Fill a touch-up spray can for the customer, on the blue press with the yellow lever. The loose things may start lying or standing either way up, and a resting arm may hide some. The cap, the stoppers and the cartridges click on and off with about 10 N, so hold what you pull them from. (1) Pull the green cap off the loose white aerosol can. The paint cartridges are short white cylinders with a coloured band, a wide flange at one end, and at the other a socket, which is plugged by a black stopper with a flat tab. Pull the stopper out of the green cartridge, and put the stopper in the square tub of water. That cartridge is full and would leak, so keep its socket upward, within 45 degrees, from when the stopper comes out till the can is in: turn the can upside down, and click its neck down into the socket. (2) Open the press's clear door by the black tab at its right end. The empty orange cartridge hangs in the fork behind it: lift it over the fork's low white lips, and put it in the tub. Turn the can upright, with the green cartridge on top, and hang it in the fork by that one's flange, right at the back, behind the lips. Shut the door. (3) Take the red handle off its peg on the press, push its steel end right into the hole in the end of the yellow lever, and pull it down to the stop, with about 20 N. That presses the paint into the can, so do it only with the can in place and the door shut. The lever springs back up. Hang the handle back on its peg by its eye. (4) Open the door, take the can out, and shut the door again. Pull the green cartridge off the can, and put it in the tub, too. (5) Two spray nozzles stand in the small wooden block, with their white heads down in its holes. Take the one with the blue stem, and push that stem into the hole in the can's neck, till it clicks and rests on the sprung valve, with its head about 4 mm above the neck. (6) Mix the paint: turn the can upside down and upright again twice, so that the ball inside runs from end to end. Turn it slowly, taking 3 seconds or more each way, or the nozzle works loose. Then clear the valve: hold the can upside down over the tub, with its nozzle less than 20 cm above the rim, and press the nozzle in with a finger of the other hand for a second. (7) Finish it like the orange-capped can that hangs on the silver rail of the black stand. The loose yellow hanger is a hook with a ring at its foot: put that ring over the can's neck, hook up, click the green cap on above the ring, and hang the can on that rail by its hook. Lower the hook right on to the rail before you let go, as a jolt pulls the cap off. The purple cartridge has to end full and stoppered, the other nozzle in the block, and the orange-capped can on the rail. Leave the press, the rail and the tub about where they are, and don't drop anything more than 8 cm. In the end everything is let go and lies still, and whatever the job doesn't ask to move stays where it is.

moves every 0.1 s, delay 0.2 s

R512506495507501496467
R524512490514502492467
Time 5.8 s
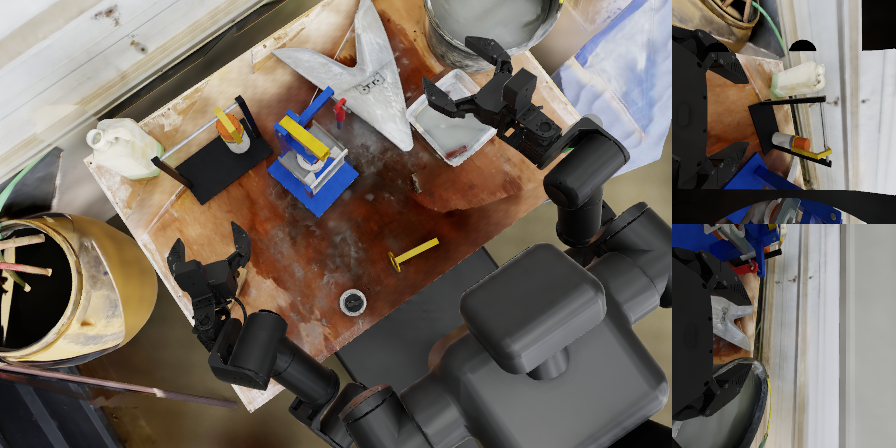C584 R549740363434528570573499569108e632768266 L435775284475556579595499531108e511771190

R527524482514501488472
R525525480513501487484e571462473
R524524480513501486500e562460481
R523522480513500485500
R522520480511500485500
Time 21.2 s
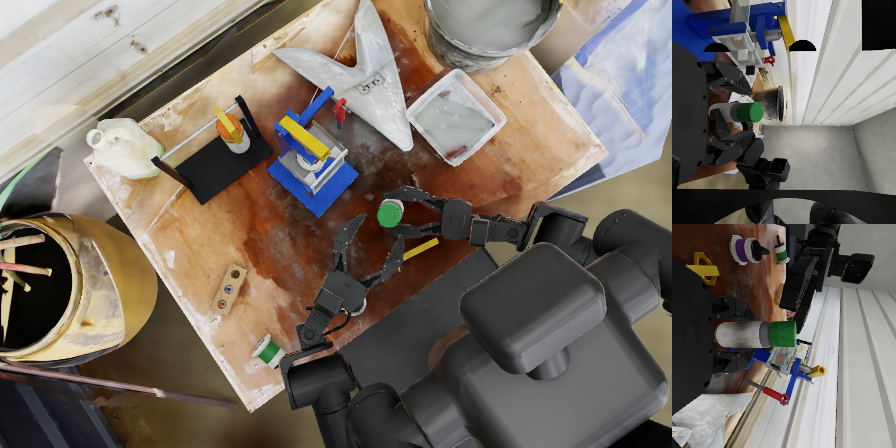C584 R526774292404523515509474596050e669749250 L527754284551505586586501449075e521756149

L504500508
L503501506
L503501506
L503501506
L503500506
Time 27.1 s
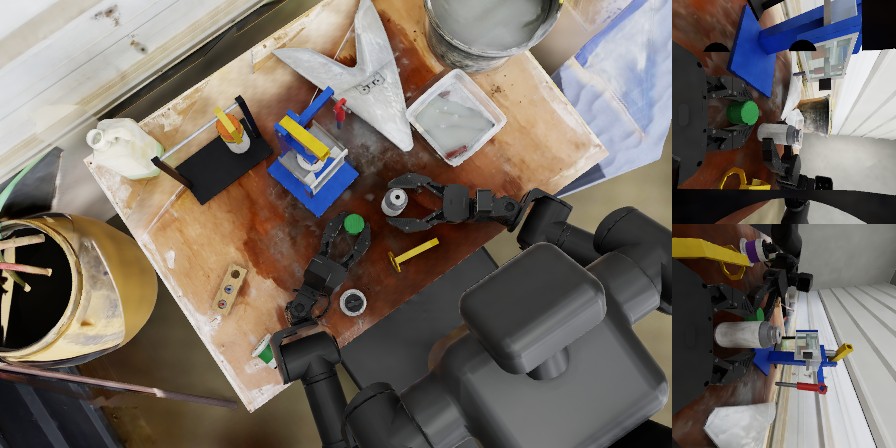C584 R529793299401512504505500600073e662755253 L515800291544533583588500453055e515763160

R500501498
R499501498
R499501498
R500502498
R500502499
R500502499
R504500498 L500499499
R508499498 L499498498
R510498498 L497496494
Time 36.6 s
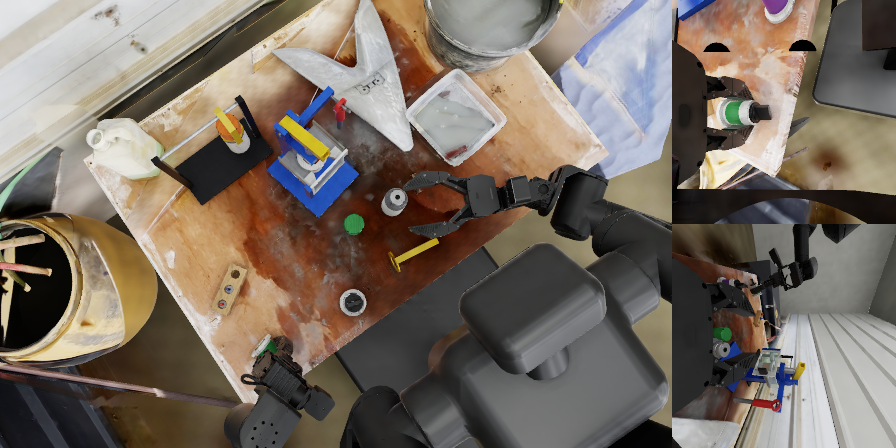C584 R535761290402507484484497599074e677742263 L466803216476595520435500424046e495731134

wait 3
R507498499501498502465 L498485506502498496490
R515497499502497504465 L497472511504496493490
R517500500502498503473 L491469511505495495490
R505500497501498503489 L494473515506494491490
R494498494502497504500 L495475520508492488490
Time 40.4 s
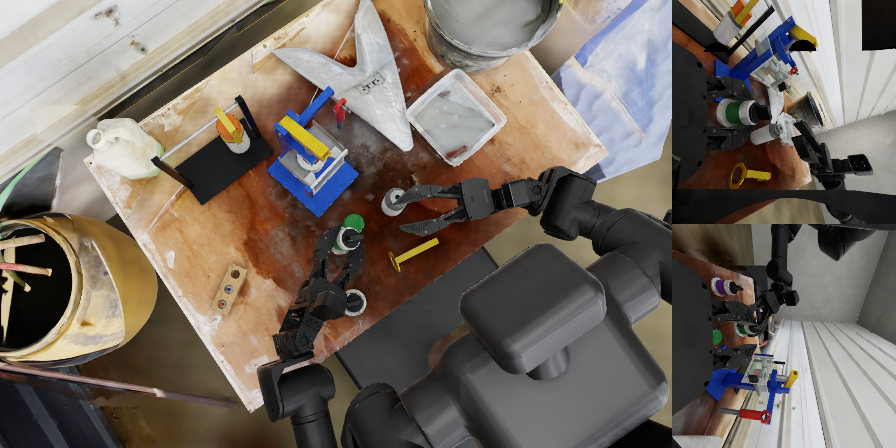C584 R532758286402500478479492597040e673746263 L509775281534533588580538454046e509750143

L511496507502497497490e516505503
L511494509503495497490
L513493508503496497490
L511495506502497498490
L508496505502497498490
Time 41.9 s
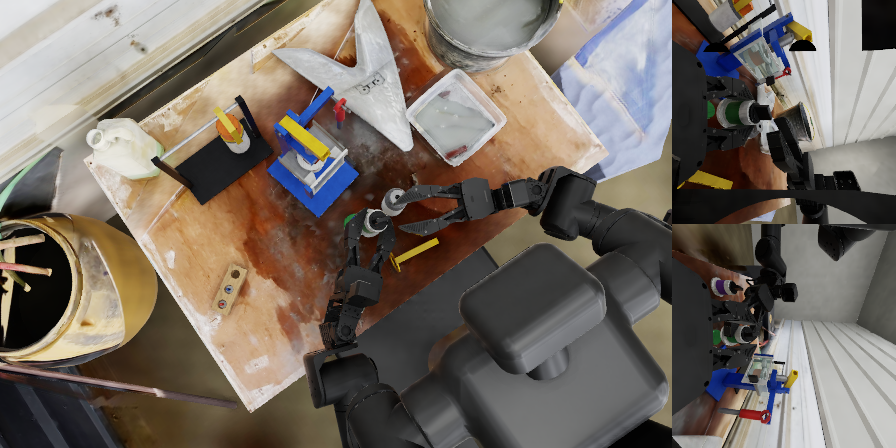C584 R532758286402500478479492597040e673746264 L523772290524521595591529471046e525755147

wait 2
R492500499502497500500
R486500497503494500500
R485499498503494500500
R489499500502496500500
R491500500
R492500499
R492500498
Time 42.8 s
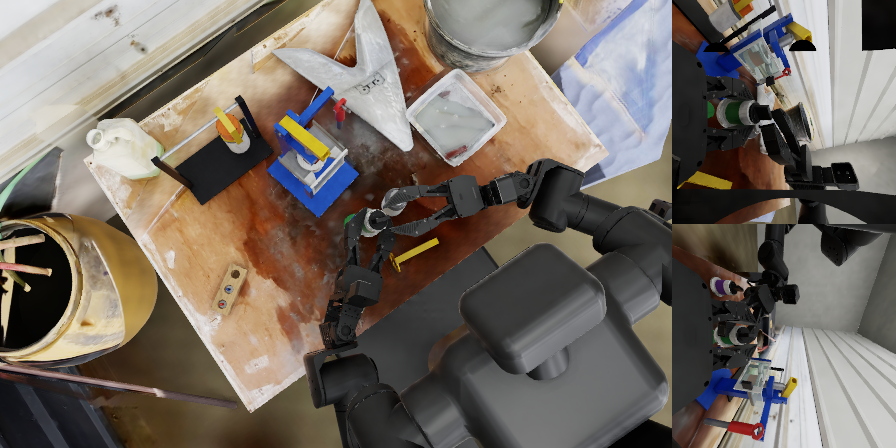C584 R527758285404501471471489595040e669750268 L523772290523521595591529471046e525755147

R492500499
R492500499
R493500499
R496500500
hold
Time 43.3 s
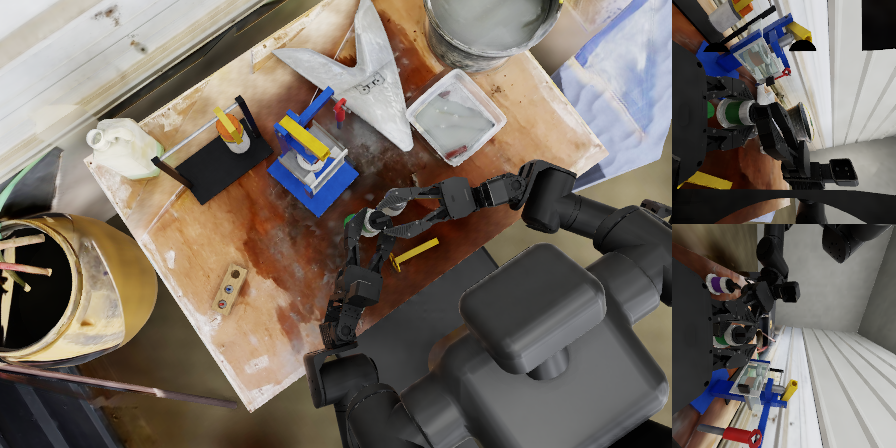C584 R523758284404501471471489595040e666752268 L523772290524521595591529471046e525755147

R499501501501500500460
R499501501501500500460
R499500500500500500470
R500499500500500500490
R500499500500500500492
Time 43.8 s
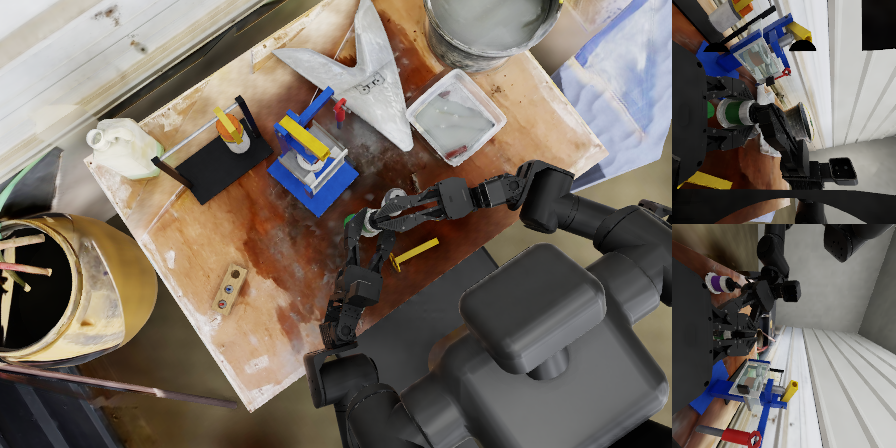C584 R523759284404501471471489595010e665753269 L523772290524521595591529471046e525755147

R500499500500500500492
R500499500500500500492
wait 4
R502494500
R504488499
R505483499 L499502499
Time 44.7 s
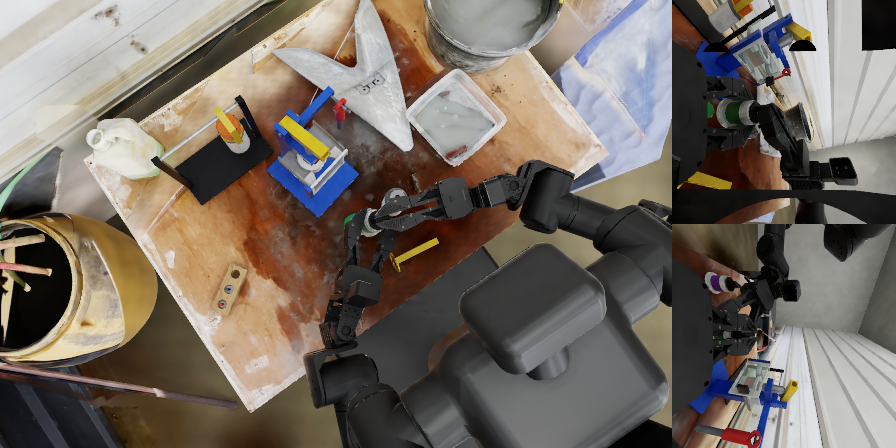C584 R523758284404501471471489595009e666753269 L523771290524521595591529471046e525755147

R505481499 L498504499
R503491500 L499504499
L499502500
R500502501 L499502500
R500502501 L499502500
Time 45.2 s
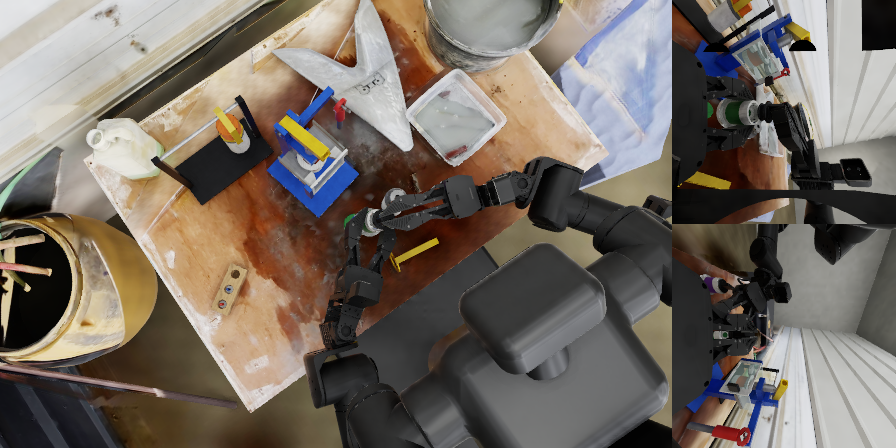C584 R524752283404500471471488595009e668750270 L523771290524521595591529471046e525755147

R500502501
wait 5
R509494511502501498492
R517488521505503495492
R520485525507504494492
R520493526507503493492
R519501530507503492492
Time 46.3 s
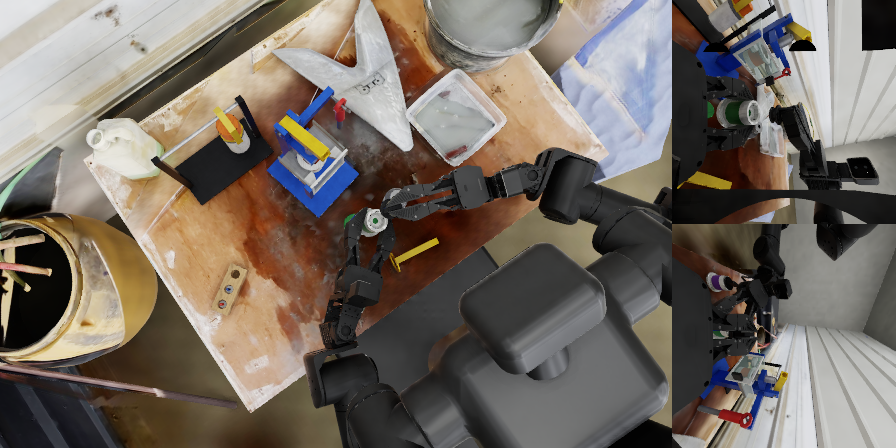C584 R529749289404507474473486595009e672746272 L523772290524521595591529471046e525755147

R518504531507504492492
R512502521505503495492
R512504520505502495492
R515507526506503493492
R517508532507504491492
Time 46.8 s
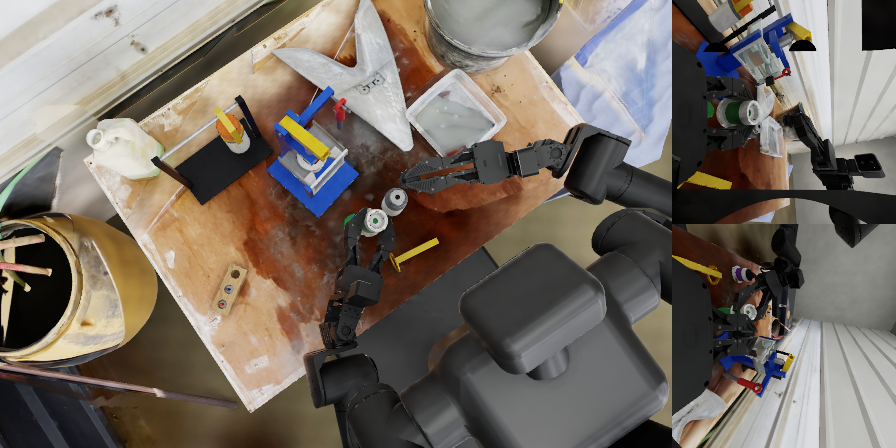C584 R536750302404520481477479595009e678738276 L523772290524521595591529471046e525755147

R512506521504502494492
R512505521504501495492
R515509527506502493492
R517510532507503492492
R511507521504502494492
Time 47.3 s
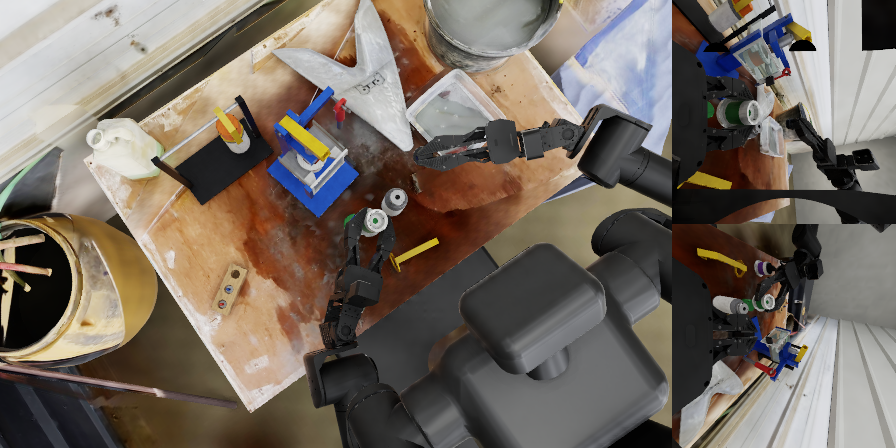C584 R544754316407534488478472593009e681733279 L523772290524521595591529471046e525755147

R511508522504502494492
R514510526506502492492
R517511532507503491492
R511507521505502495492
R511509521504502495492
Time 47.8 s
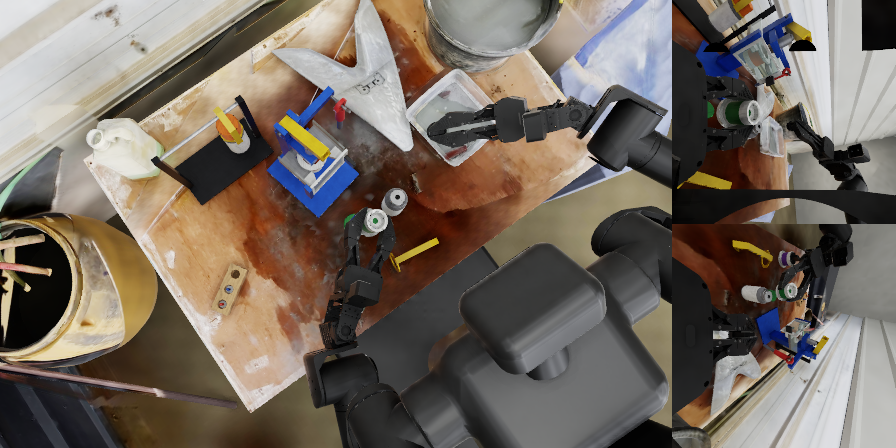C584 R550759328411546495478467592009e682730283 L523772290524521595591529471046e525755147

R513513525505501493492
R515514530506502491492
R510508521504501494492
R510510520504501495492
R512516524505501493492
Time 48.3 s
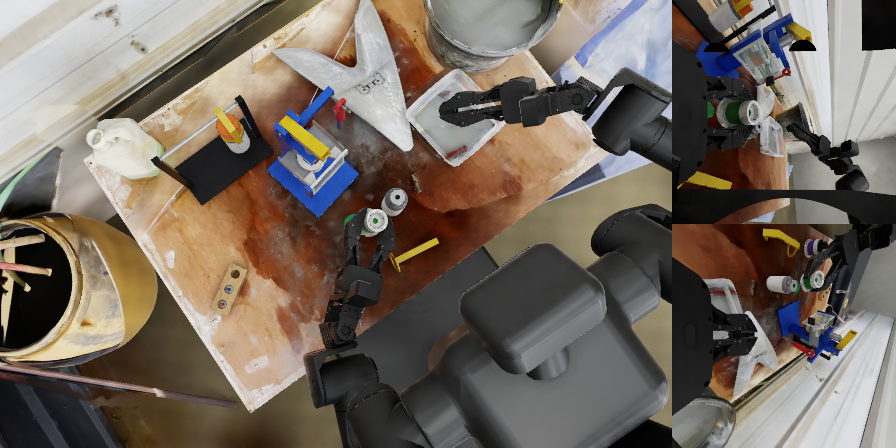C584 R558766342419558504476461589009e682726288 L523772290524521595591529471046e525755147

R513520526505501492492
R508513518503501495492e497499507
R507517514503501496492e497501505
R507525515503501496492
R509531516503500495492
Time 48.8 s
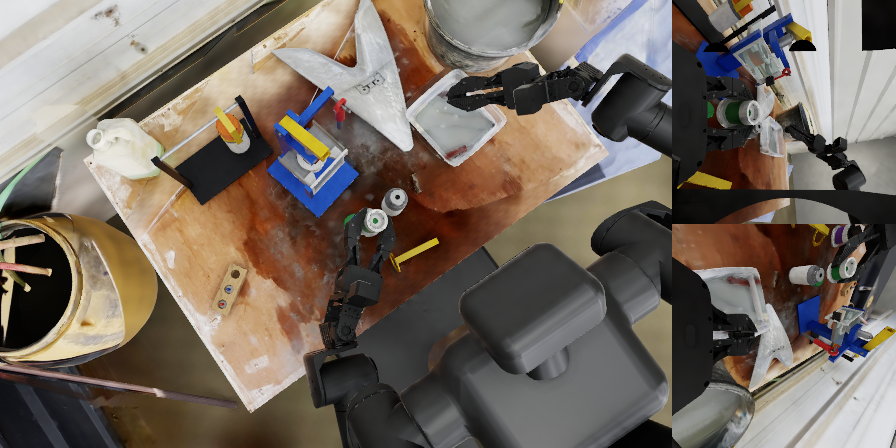C584 R564773353426566510474457586009e682723293 L523772290524521595591529471046e525755147

R505521510502500497492
R502522504
R500526501500499499492
R501526501
R499516501
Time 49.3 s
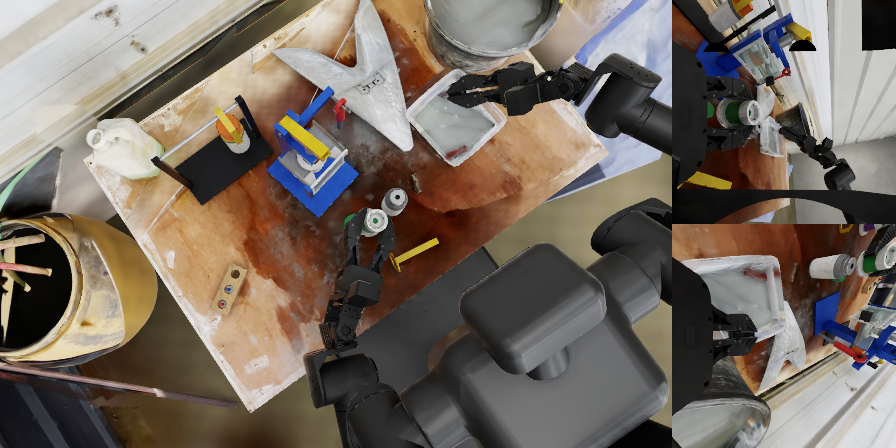C584 R566786359429569513472455585009e680723296 L523772290524521595591529471046e525755147

R499511500
R499505499500500500518
R499501499500500500518
R498500499500500501515
R499500499500500501506
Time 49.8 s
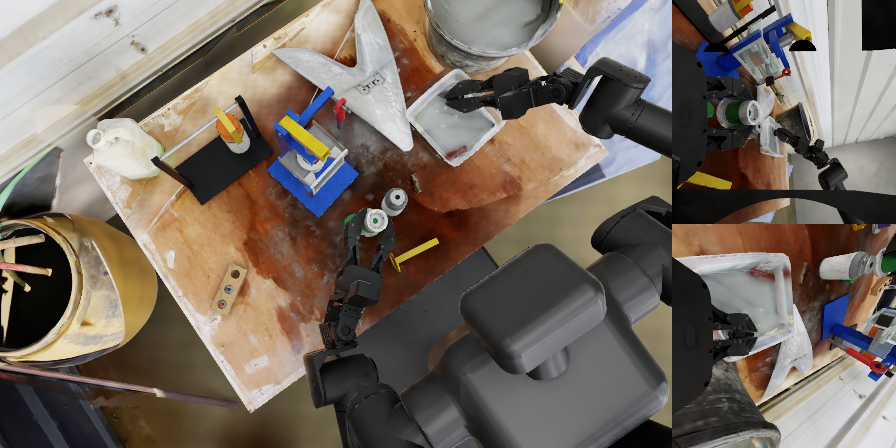C584 R567793359430570513471456585015e679724297 L523772290524521595591529471046e525755147

hold
hold
hold
hold
hold
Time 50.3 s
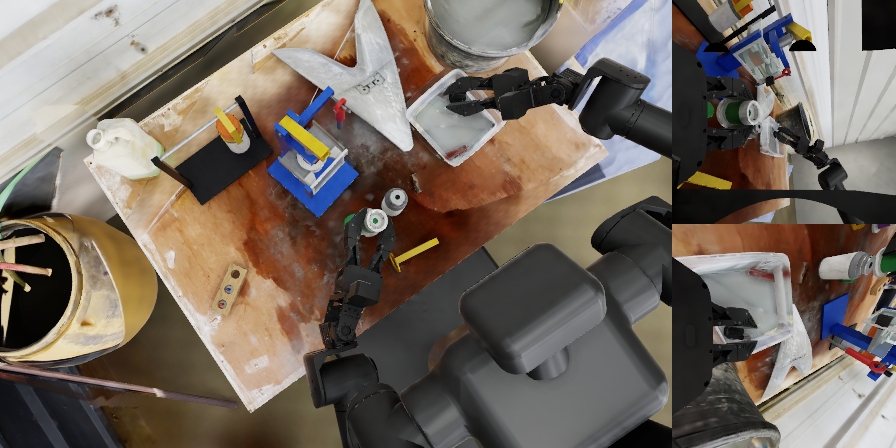C584 R567793359430570513472456585025e679725297 L523772290524521595591529471046e525755147

hold
hold
R500499500
R504485499
R509472498
R506480499
R502495500
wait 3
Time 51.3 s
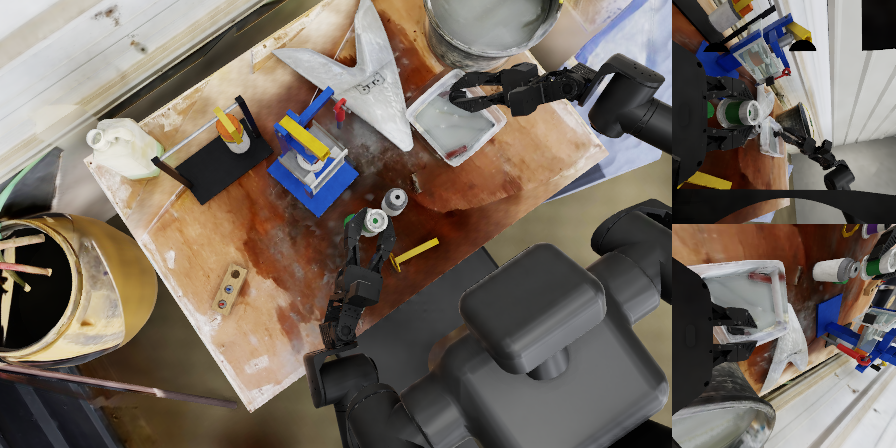C584 R569786359430570513472455585025e681723294 L523772290524521595591529471046e525755147

R498482489498502503540
R495463478496503506540
R492472470494503509540
R491490467493504510523
R493500468493505509511
R492502467493504509500
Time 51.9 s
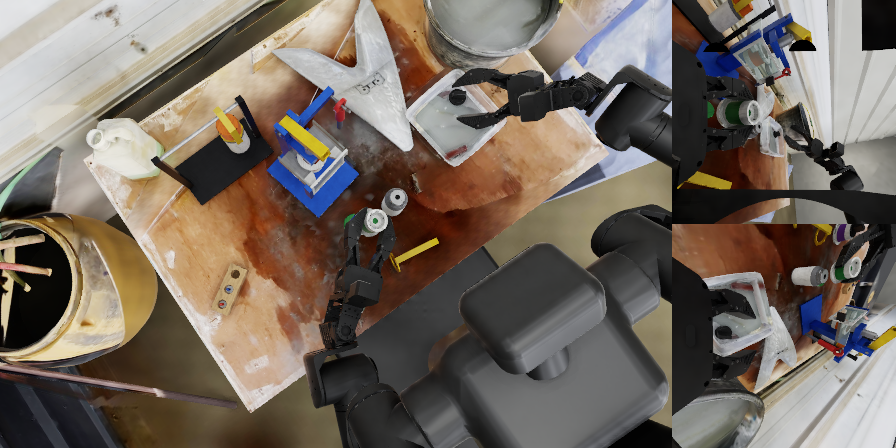C584 R566776350424563512479459589067e683725286 L523772290524521595591529471046e525755147

R491506465492503510500
R491508465492503510500
R492509466492503509500
R491510465491502509500
R491510465491502509500
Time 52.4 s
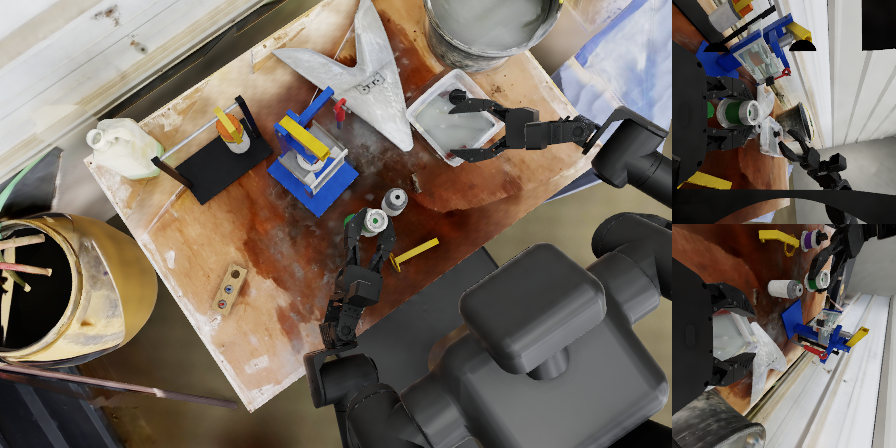C584 R562778333414551510492468595074e684731270 L523772290524521595591529471046e525755147

R490511466491502509500
R489512466491502509500
R489513466491502509500e491511474
R487513467491502509500e489512476
R485513468491501509500
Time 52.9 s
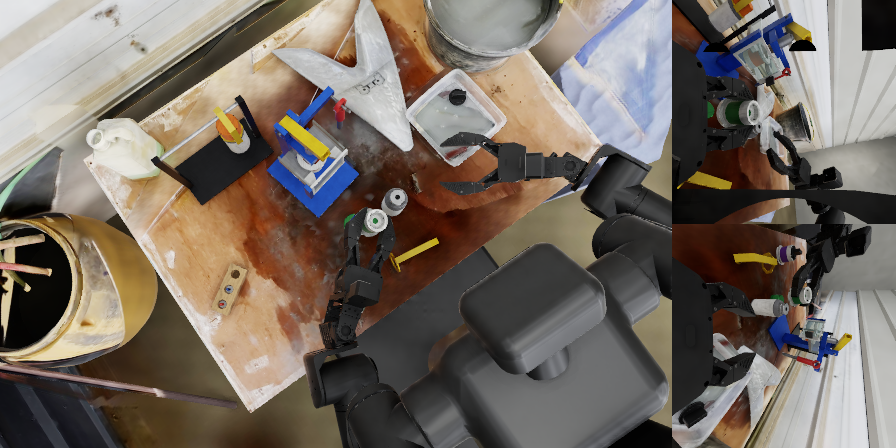C584 R557782318408538507499481598074e683735259 L523772290524521595591529471046e525755147

R485511472493501508500
R489508481495501505500
R487506488496500503500
R485504492498500503500
R485504493499500503500
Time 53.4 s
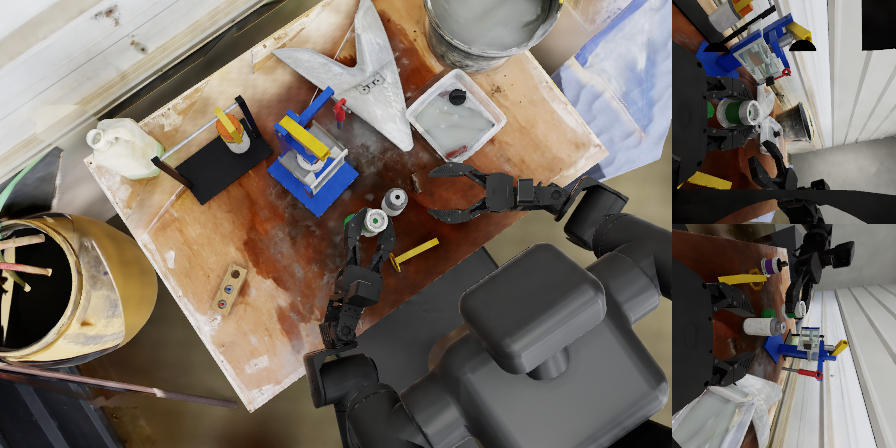C584 R551788303404526505503495600074e677740250 L523772290524521595591529471046e525755147

R487503494499500502500
R489502496499500502500
R492502497
R493501497499500501500
R493501497
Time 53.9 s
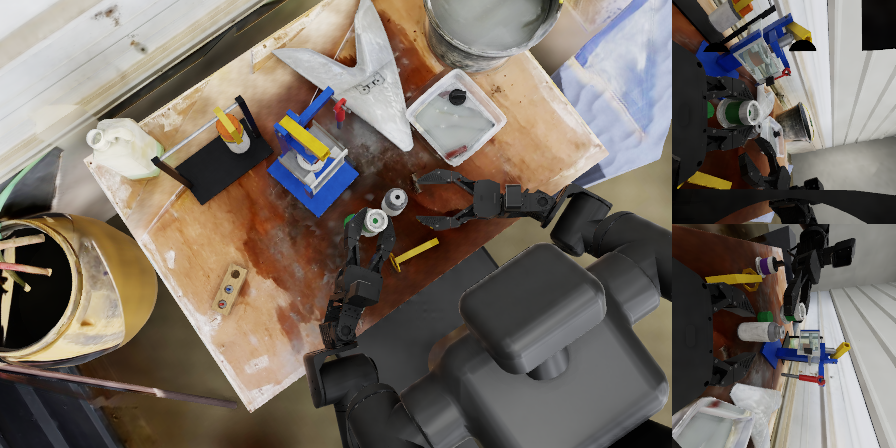C584 R545790300403523504504498600074e673745249 L523772290524521595591529471046e525755147

R493502497499500501500
R493502497
R495500499
R498500500
hold
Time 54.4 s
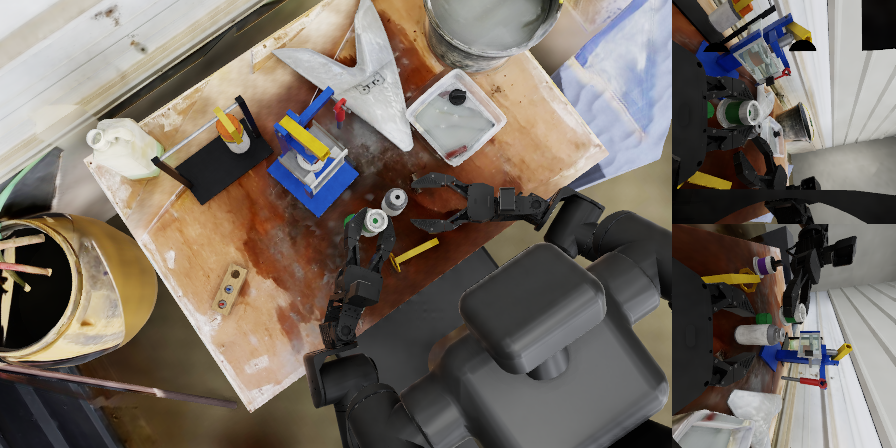C584 R542791298402521504504500600074e671747248 L523772290524521595591529471046e525755147

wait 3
R490501501
R482502502500500501500
R485501502
R488502502
R489503501
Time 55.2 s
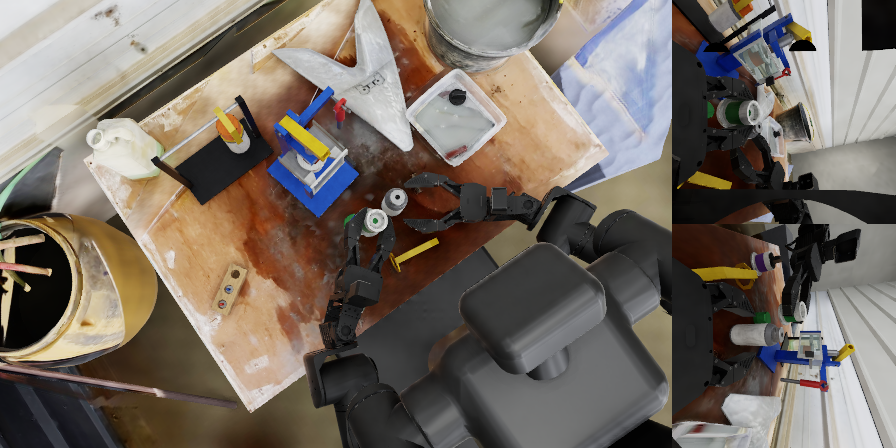C584 R538792298402521504504500600074e669749249 L523772290524521595591529471046e525755147

R489502500
R491502500
R493501501
R494501501
R493502500
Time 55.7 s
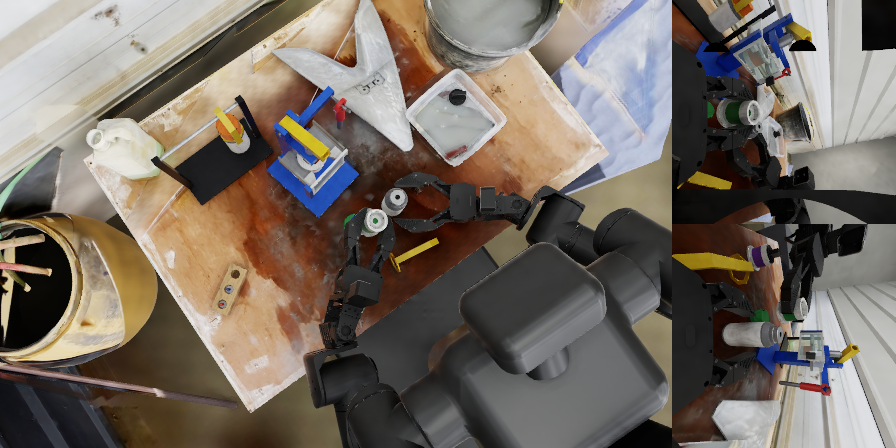C584 R533793299402520504504500600074e665752250 L523772290524521595591529471046e525755147

R492502500
R494501501
R497500501
hold
R500501500499500500460
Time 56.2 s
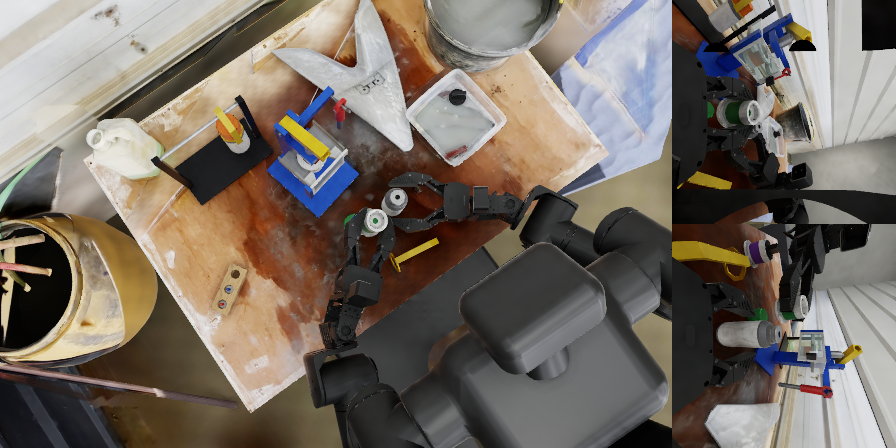C584 R529793299402520504504500600074e663754251 L523772290524521595591529471046e525755147

R500501500500500500460
R500500500500500500460
R500500500500500500460
R500500500500500500460
R500500500500500500460
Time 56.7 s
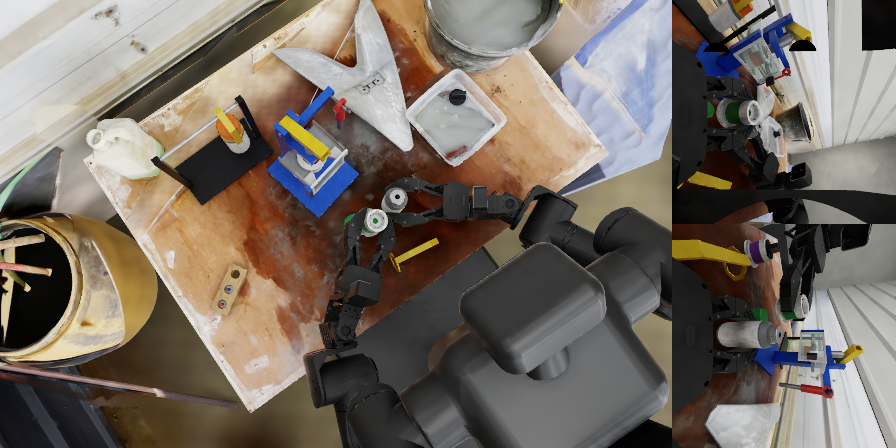C584 R529793299402520504504500600049e663754251 L523772290524521595591529471046e525755147

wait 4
R502487508504502500490 L502499502498499498490
R503475517508503501490 L503498504497498495490
R503470518510502502490 L505494505499498494490
R503475521514503501490 L505495506498498492490
R502476525517504501490 L505495508497498491490e499504506
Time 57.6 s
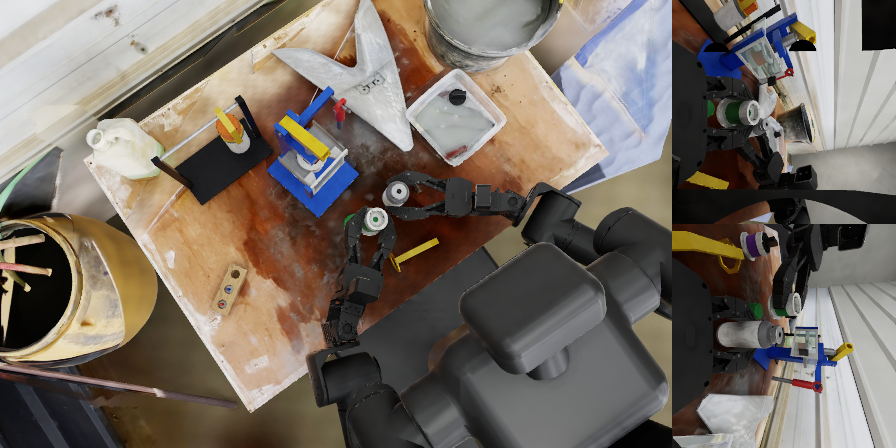C584 R530788303402519508506493600050e664754251 L523772291522523595593524472046e526755147

R501476524519503501490 L505493509497497491490e497505506
R500476522520502501490 L506493508497497491490
R498477519519502501490 L507493508497498490490
R497479517519502500490 L506493509497497490490
R497479515519502499490 L503494506499498495490e493503503
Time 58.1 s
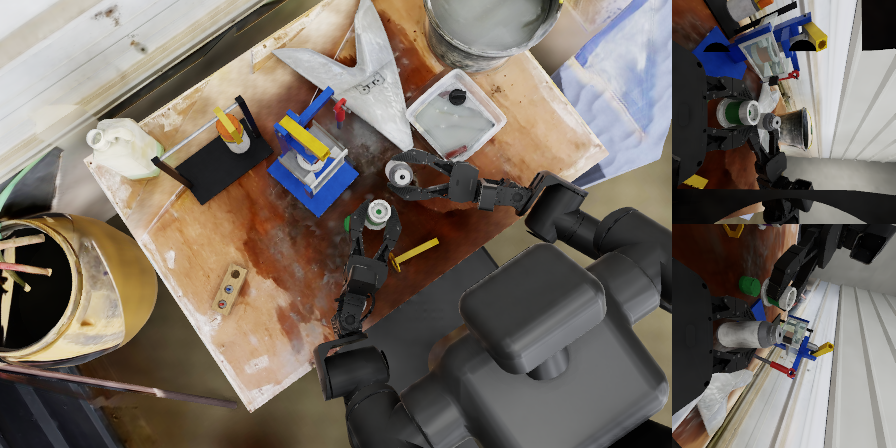C584 R530777314403515519512462592050e664754254 L526771295521526594597506476046e528757150

R497477513520501500490 L502495502e485500498
R496477511520501500490 L501499500
R496480510519501498490 L502498500
R496478508519501498490 L502498500
R496478507519501498490 L502498500
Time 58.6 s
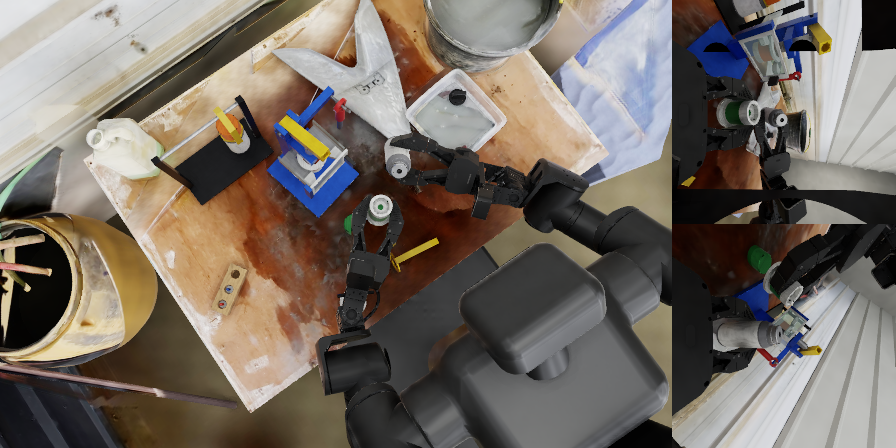C584 R529769321404509526514435575050e663754258 L526770297521527594598500478046e526759152

R495479505519501498490 L501498500e491499498
R495479505519501498490 Le489499498
R495479503519500498490
R495479501519500498490 L502498500
R494480500519500498490 L502498500
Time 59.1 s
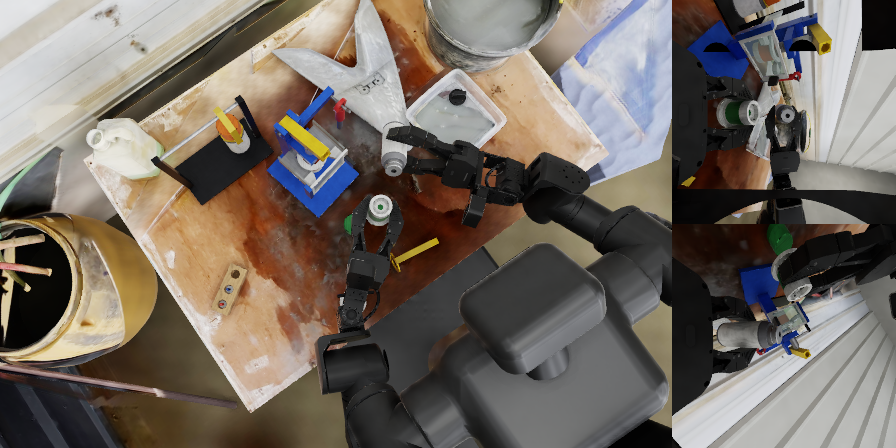C584 R526759324405504530510411545050e663755262 L526770297521527594598500478046e524758151

R494480499519500498490 L501498500
R495480498519500497490
R495480496519500497490
R495481495518500498490
R495482495518499498490
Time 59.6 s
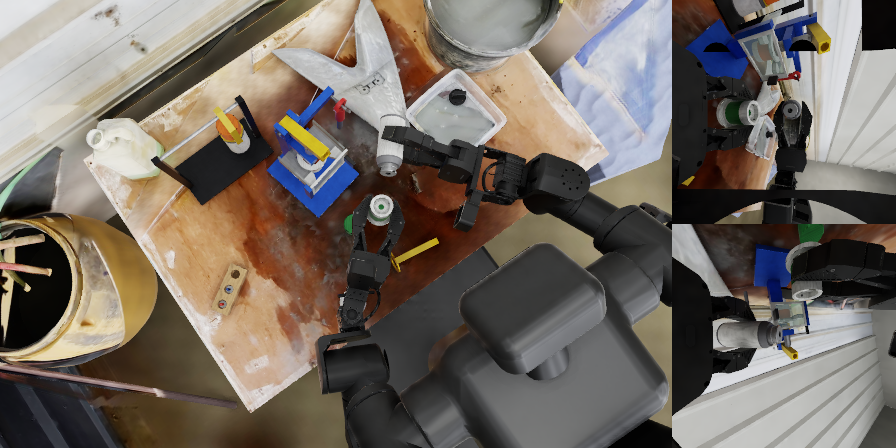C584 R524751324405499531506401514050e663755265 L527769297521526594598500478046e524758151

R495483494519499497490e502497512
R495482493519499497490 Le494499499
R495482491519499498490 Le494499499
R495483492519500498490
R496485491519500498490
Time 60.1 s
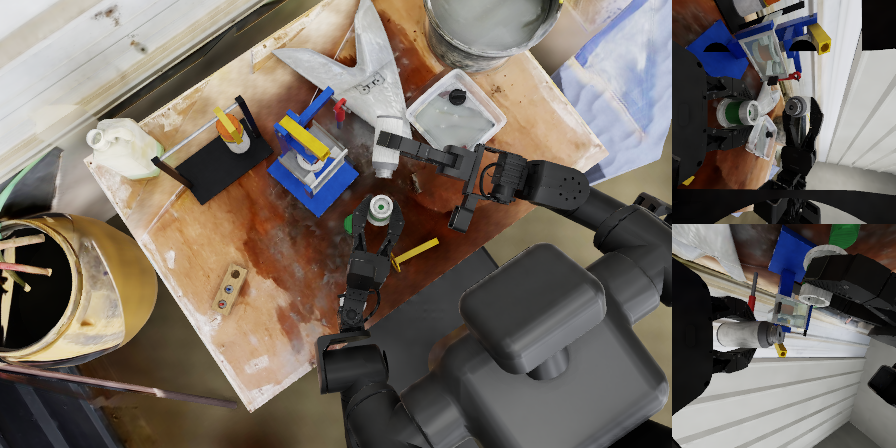C584 R521743321404494529499403476050e663754270 L526769297521526594598500478046e523758151

R496485490519499498490
R497486489518499498490
R497486488519498499490
R497487487519498499490
R497489487519499498490
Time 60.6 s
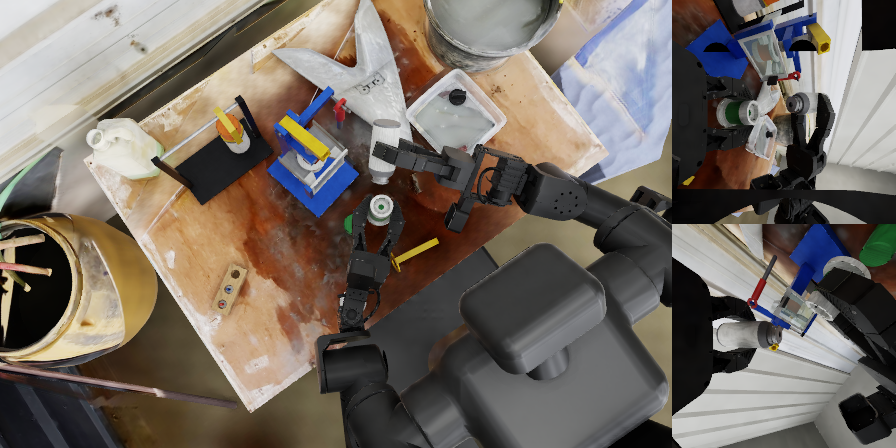C584 R519737317404489526495415447050e663754273 L527769297521526594598500478046e522758151

R498489485518499499490
R499490485518498499490
R499493484519498499490e505494509
R500494483519498500490
R501497481518497500490
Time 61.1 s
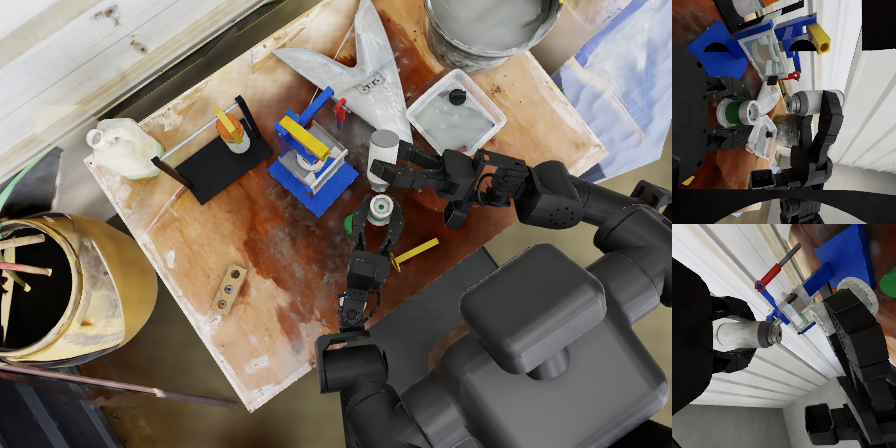C584 R518733309403484518494442419050e665752276 L527769297521526594598500478046e522758151

R501499482518498500490
R502503481518498500490
R504506479518497500490
R503506488510498500490
R502508492505498500490
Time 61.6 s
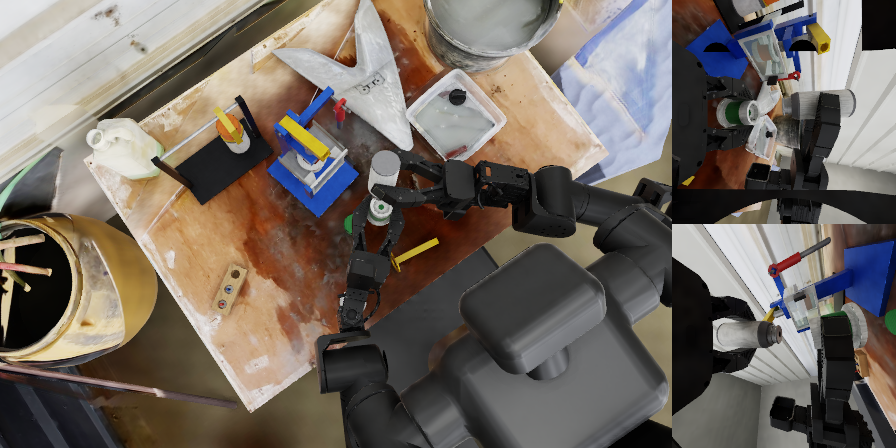C584 R519732300403479508498474403050e667750277 L527769297521526594598500478046e522758151

R502509493505499501490
R502510493504499500490
R502508494503499500490
R502505495503499501490
R502506496503499501490
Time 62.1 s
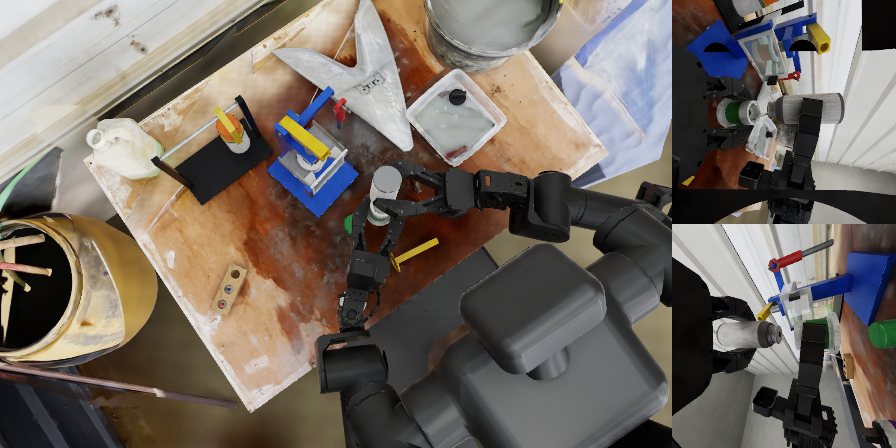C584 R520737296402479503500485401050e668749277 L527769297521526594598500478046e522758151

R502505496
R501505496502500500490
R501504496502499500490
R501501498
hold
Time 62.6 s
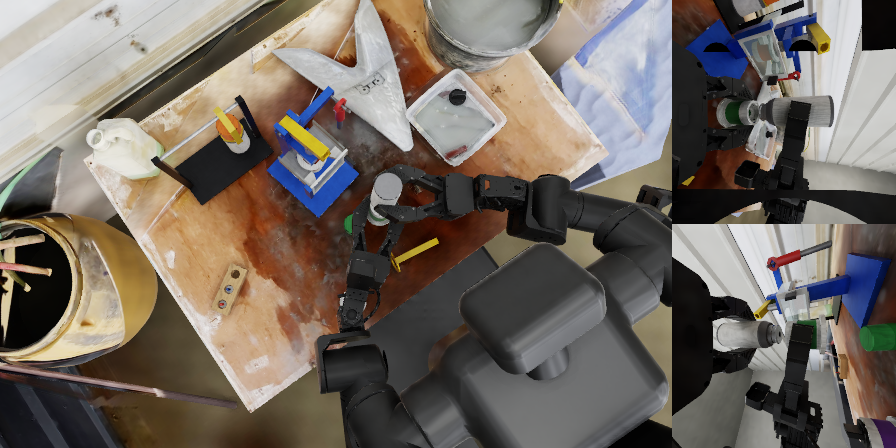C584 R520740294402478501502490401050e668749276 L527769297521526594598500478046e522758151

R501498499
R501498499
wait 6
R499503500
R499506500501500500490
R499509499
R499508500
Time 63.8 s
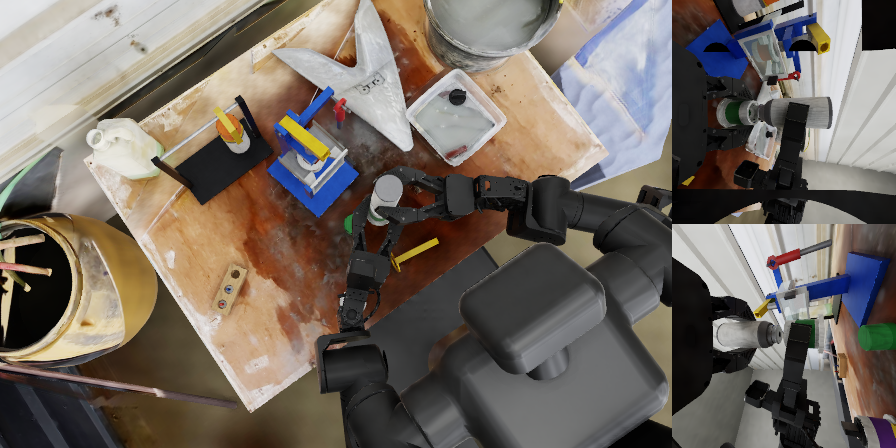C584 R520741294402478500502491400050e668749275 L527769297521526594598500478046e522758151

R499510499
R499511499
R499512499
R499513499
R498516499
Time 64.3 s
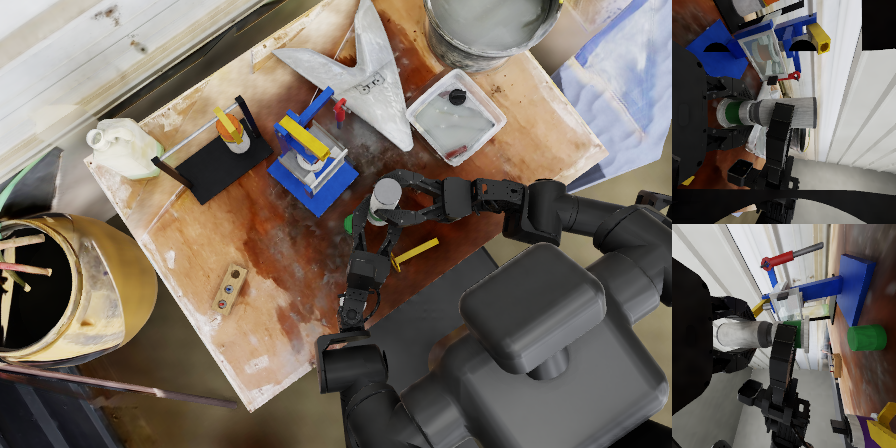C584 R520745293403477500502492400050e667751274 L527769297521526594598500478046e522758151

R498519499 L501498500
R499515499 L501497500
R499512500500500497490 L501497501
R499511500500500497490 L502496501
R499511500499500497490 L502495501
